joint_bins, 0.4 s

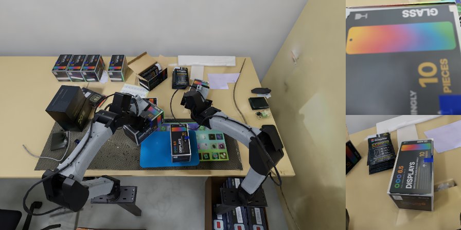R joints 40 99 76 -12 39 36, 435 -83 214, 89 -7 -45, -18 -96 -20, 98. L joints -18 69 66 -48 12 18, 297 175 224, 52 -40 -76, -64 -77 -3, 91. Camera -169 30 925, 57 1 -82, 2 -100 0

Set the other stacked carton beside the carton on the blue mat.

111 154 161 110 118 131 255 89 115 105 135 81 75 129
